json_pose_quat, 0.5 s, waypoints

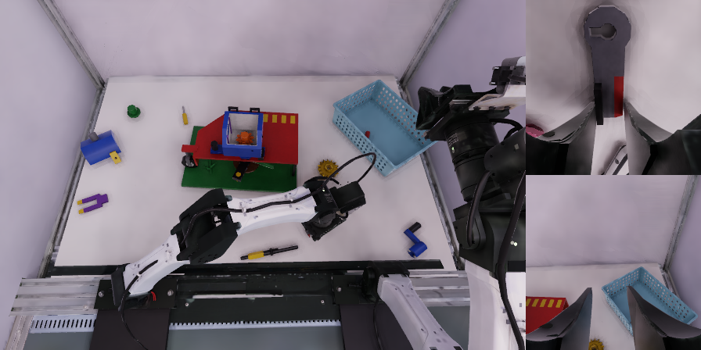R 254 -310 472, 100 0 9, 0 -100 0, 33. L 163 -165 16, 13 -22 -97, -86 -50 0, 23. Camera -89 -10 837, 47 -2 -88, -2 -100 1
{"right": {"position": [0.254, -0.310, 0.472], "rotation": [0.001, -0.674, 0.001, -0.739], "gripper": 0.033}, "left": {"position": [0.163, -0.165, 0.016], "rotation": [0.064, 0.859, -0.495, 0.113], "gripper": 0.023}}

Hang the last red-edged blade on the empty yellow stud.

{"right": {"rotation": [0.001, -0.674, 0.002, -0.739], "gripper": 0.032}, "left": {"position": [0.156, -0.133, 0.065], "rotation": [0.039, 0.889, -0.445, 0.096], "gripper": 0.000}}
